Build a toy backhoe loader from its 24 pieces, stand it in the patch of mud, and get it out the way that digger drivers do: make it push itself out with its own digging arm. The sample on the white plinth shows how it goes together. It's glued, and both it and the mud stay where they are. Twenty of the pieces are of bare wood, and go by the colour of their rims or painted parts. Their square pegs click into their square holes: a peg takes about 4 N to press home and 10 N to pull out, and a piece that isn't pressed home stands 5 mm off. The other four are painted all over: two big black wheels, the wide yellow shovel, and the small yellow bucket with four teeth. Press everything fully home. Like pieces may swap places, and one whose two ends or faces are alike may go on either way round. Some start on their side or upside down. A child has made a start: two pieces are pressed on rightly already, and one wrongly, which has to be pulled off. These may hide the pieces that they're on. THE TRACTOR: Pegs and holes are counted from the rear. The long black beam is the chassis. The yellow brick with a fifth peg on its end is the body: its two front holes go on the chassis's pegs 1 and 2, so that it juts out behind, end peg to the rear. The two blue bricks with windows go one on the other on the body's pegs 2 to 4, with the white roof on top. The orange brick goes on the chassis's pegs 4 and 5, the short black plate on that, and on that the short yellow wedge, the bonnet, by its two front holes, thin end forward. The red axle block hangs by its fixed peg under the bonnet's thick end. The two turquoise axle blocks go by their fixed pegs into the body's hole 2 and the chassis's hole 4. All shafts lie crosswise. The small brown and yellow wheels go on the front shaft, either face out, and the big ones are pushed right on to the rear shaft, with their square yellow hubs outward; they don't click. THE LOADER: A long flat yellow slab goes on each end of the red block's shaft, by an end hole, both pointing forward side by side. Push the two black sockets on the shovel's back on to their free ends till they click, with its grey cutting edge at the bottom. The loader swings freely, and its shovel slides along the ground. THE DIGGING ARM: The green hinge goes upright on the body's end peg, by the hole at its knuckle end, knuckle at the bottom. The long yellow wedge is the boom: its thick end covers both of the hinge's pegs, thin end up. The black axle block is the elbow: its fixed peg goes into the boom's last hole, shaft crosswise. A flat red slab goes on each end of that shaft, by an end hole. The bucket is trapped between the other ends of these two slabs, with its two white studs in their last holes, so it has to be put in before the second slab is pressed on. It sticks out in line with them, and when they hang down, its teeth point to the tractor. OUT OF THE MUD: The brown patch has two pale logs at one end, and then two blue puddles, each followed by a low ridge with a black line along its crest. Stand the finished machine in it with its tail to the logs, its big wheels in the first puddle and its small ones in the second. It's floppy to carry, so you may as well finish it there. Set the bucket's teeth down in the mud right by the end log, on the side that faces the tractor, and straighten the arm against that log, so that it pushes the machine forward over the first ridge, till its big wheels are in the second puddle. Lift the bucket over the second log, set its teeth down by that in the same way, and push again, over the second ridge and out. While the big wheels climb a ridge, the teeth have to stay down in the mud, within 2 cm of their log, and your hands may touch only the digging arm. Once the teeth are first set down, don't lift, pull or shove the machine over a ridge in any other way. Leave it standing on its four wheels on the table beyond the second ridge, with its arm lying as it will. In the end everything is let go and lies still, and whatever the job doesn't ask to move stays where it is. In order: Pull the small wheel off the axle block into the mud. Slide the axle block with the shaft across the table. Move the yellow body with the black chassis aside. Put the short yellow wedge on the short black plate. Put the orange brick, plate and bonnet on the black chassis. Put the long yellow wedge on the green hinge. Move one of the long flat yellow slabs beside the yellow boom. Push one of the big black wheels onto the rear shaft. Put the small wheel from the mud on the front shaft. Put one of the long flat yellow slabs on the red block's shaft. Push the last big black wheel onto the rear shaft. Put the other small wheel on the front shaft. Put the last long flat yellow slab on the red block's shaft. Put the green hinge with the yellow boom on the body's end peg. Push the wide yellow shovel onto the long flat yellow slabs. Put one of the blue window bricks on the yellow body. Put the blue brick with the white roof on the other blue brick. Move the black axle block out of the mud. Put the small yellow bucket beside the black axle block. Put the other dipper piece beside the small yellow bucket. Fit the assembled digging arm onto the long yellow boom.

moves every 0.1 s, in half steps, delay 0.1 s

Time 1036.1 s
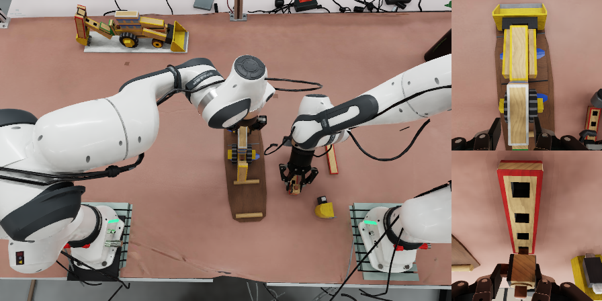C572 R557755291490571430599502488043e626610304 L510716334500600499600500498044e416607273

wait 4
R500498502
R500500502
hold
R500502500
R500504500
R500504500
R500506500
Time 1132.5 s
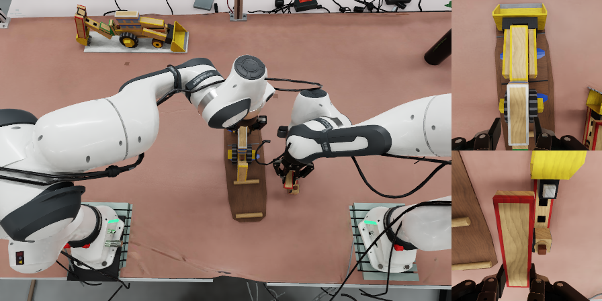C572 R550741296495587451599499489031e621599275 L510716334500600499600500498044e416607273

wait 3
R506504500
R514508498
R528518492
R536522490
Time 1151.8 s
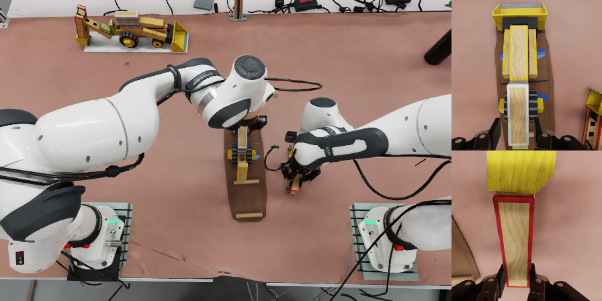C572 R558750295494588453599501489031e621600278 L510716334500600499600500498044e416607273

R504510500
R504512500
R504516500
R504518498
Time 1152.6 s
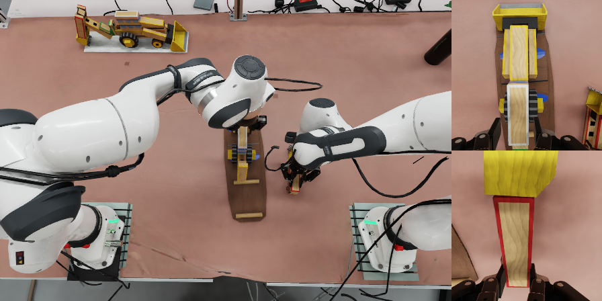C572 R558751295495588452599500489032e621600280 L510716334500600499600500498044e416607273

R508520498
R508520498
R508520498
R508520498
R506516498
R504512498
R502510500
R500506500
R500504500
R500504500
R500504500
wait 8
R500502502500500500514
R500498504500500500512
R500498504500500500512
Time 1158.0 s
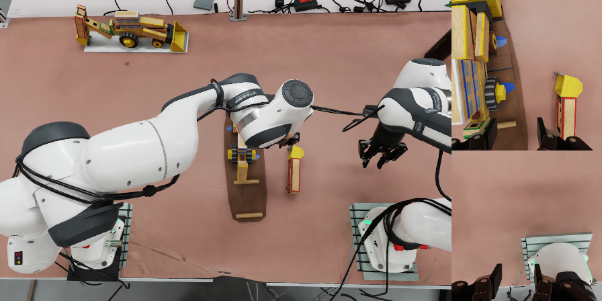C572 R616720304497587451599498489044e637599237 L535718322499600504599502490053e431617271

R530486474e509522440 L592566475498500500500
R524488476 L590570473494500500500
R518490478504498504500 L584570475492500498500
R514492480 L576566479492498498500
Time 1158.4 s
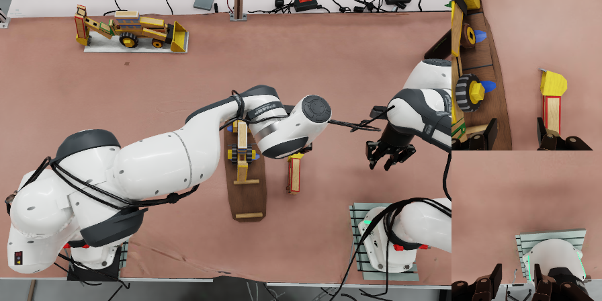C572 R620719302496587451599498488044e638600233 L546726318498600504599502489053e439627271

R512494482 L558550487494498498500
R510494482 L548542488494498498500
R508496484 L542536486494498498500
R508496484 L540532484492498498500
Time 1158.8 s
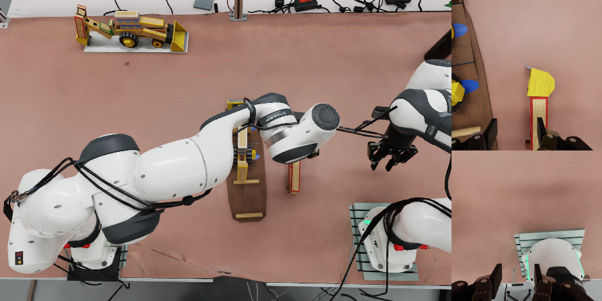C572 R620719302496587452599498489044e638600231 L552733316499600504599502489053e445635272

R508496484 L536532484492498498500
R508496486 L530528488494498498500
R506494488 L528528490494498498500
R506494492 L526526488494498498500
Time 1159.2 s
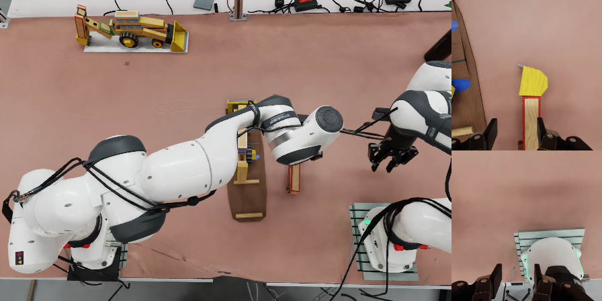C572 R621719301496587451599499489044e638600231 L555735315499600503599501489053e446638273

R504496498 L528526488494498498500
L524524488494498500500
L524526488494498500500
L524526488494498498500
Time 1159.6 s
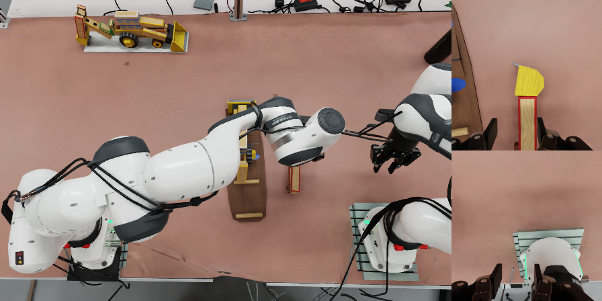C572 R622718300495588454599500489044e638602226 L557736314499600503599501489053e448640273

L522524490494498498500
R496502502 L518520490494498498500
R496502502 L516518492494498498500
R496502502 L514516492494498498500
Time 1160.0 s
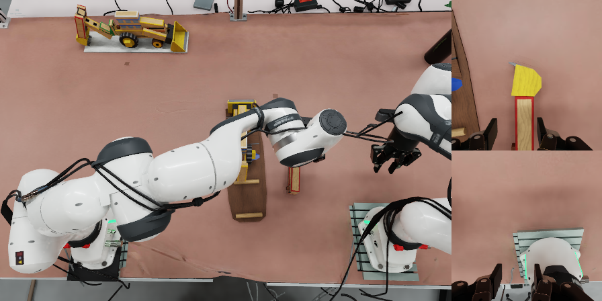C572 R622718300495589454599500489044e638603226 L558738314499600503599501489053e448642273

R496502502 L514516492494498498500
R496502502 L512516490494498498500
R496502502 L510516492
R496500502 L508512496
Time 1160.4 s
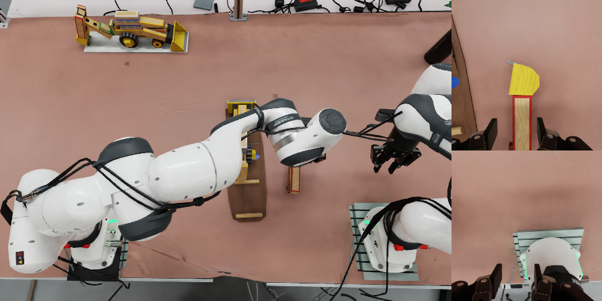C572 R622718300495589454599500489044e638603226 L559738313500600501599500490053e449643274

R496500504 L504506498
R496498504
R496498506 L500496500
R498498504 L498494500
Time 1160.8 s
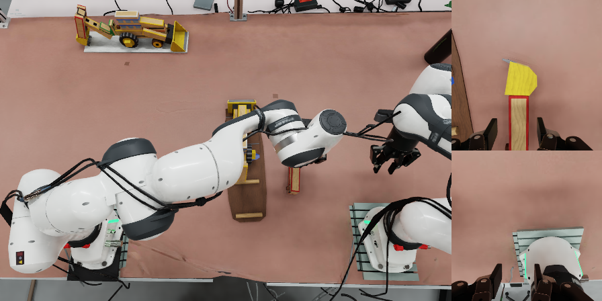C572 R622718300496588453599499490044e638602227 L560740313500600500600500490053e450645274

R498498504 L498496500
hold
hold
hold
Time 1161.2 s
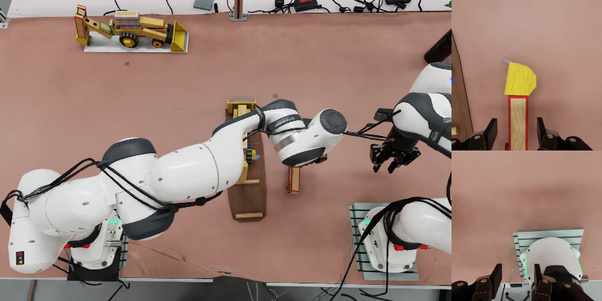C572 R621718300496588453599499490044e638602227 L560740313500600500600500490053e450645274

hold
L496506500
L496512500500502502500
L496528502
L496544502500504500500
L500554502
L502554504
L506548504
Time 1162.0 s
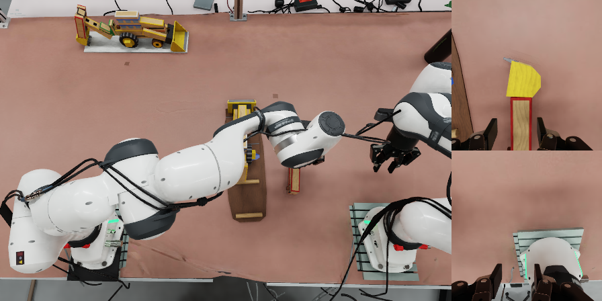C572 R622718300496588453599499490044e638602227 L559744313499600499599501490053e450647274

L506538504
L506530504
L506526504
L506520502
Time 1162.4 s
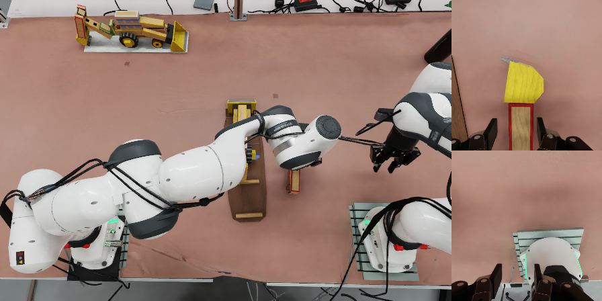C572 R622718300496588453599500490044e638602227 L559750313498600499599502490053e451649275

L506520502
L506520502
L506520502
L506518504
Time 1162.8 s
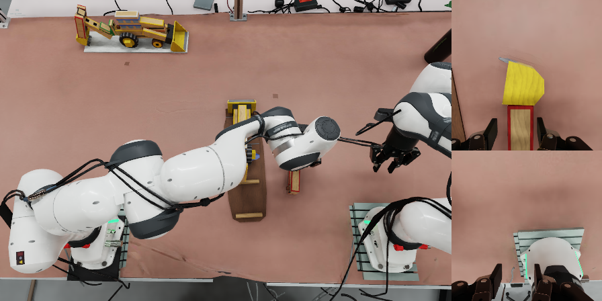C572 R621718300495588453599500489044e638602227 L559751313498600499599502490053e451650275

L506514504
L506512504
L508510502
L508508502
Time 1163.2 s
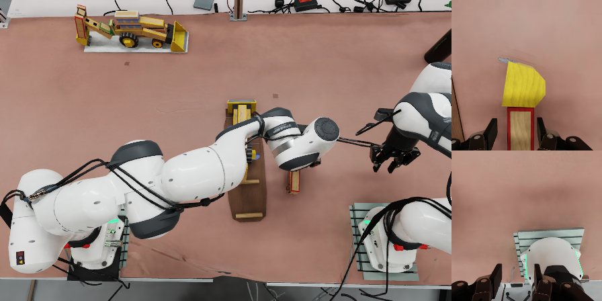C572 R621718300495588453599500489044e638602227 L559752313499600500599501490053e452650275

L504508502
L502506502
hold
hold
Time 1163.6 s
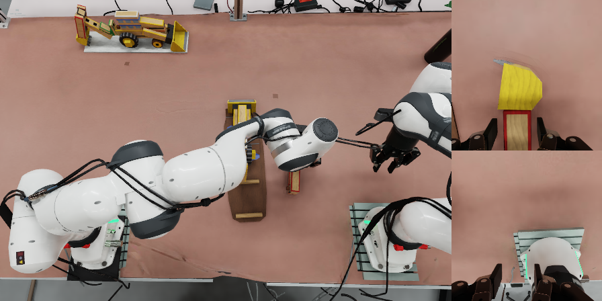C572 R621718300495588453599500489044e638602227 L560754313500600500599500489053e452651275

hold
hold
L500498498500502502460
L500498498500502502460
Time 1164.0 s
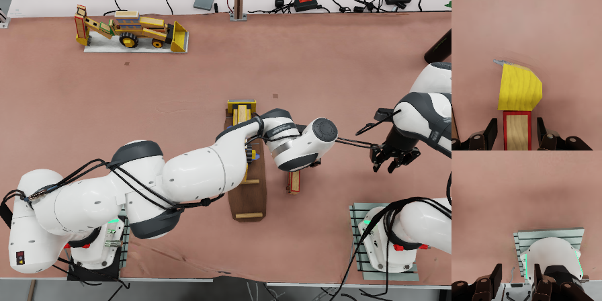C572 R621718300495588453599500489044e638602227 L560754313500600500599500488052e452651275

L500498500500500502460
L500498500500500502464
L498498500500500502468
L498498500500500502468
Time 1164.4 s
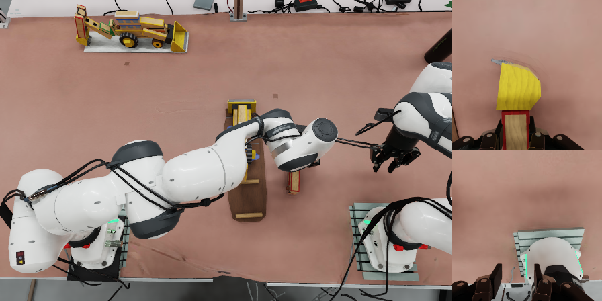C572 R621718300495588453599500489044e638602227 L560754313500600500599500488032e452651275

L498498500500500502468
hold
hold
hold
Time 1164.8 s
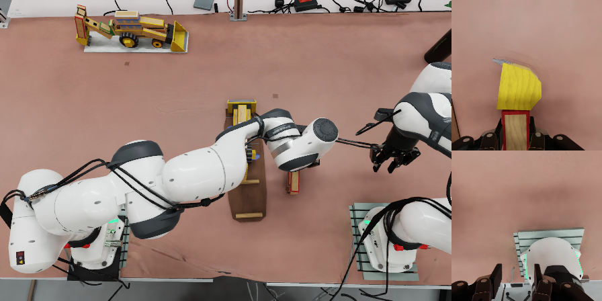C572 R621718300495588453599500489044e638602227 L560753313499600499599500488032e452651275

hold
hold
hold
hold
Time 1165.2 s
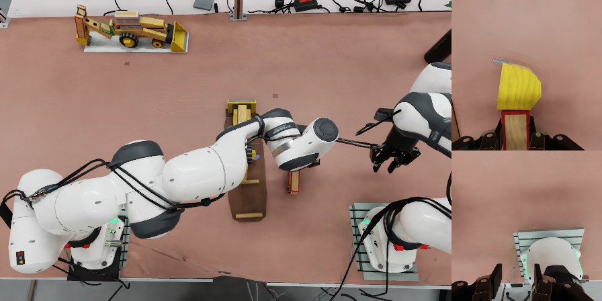C572 R621718300495588453599500489044e638602227 L560753313499600499599501488032e452651275

hold
L500484502
L500468502
L492442512496502492490
L484420522494502486490
L478426520494502488490
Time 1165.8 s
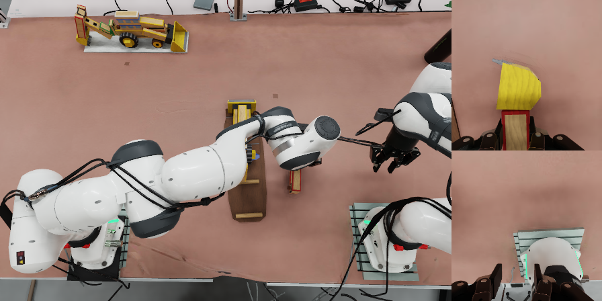C572 R621718300495588453599500489044e638602227 L561751313500600499599500488032e452651275

L464420524488504480490
L456422522484506474490
L450422523480506470490
R490496508500502502500 L438422525478508468490
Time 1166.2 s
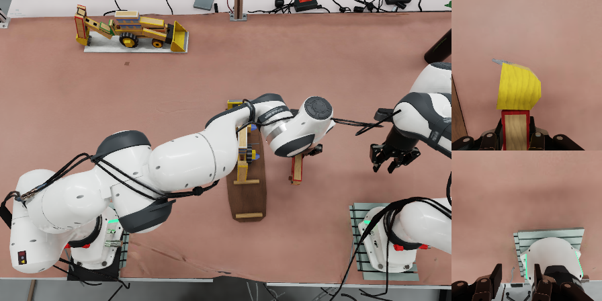C572 R621718300495588453599500489044e638602227 L560740321511599496598489486032e447641278

R482492518500504502500 L432420525478508466490
R480490522500506502500 L436428519482508468490
R464482542502508504500 L434432519482506466490
R449476557502510506500 L434432519480508464490
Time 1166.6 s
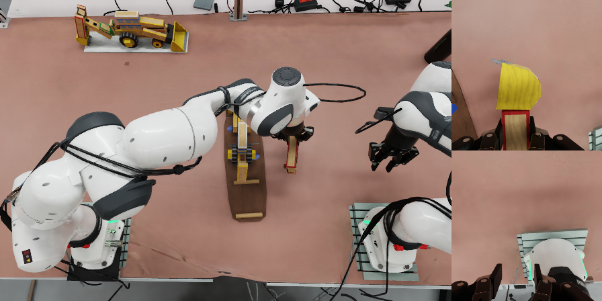C572 R619718302493589454599501487044e638602228 L554729329526596486595472484032e438629283

R451476556500508504500 L442444511484506468490
R443474559498506504540 L442450511486506470490
R433474561498508504540 L446454509488504472490
R425474567498508506540 L448454509488504470490
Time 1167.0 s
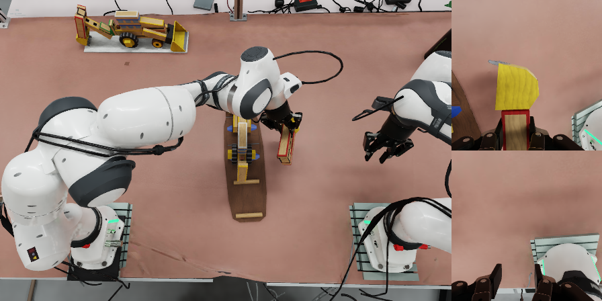C572 R613714309487590458598506481051e638600231 L548721335540588476588456483032e429622288

R437478555498506504532 L456464506490502476490
R433478553498506504519 L454464508490504476490
R427476553498508504507 L452464506488504476490
R417474557500510506500 L448460507486506474490
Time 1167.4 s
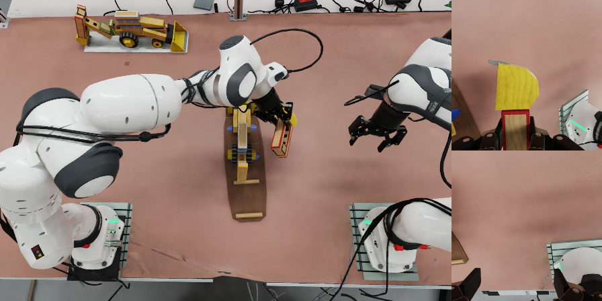C572 R604711317481590460597509476089e637598238 L544717340550581470581444484032e424619292

R432478547498506504500 L452466502488504478490
R428478545498506504500e505490556 L450466503488504478490
R422478547498508504500 L450464502488504476490
R412476549500510506500 L448464501486506474490
